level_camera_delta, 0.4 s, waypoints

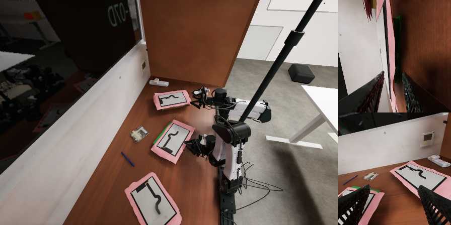R 175 639 731, -96 10 27, 29 18 94, 90. L 118 793 453, -76 39 52, 32 92 -22, 34. Camera 835, 0 73 69, 100 0 0

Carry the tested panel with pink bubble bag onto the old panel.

L480502513500502499501
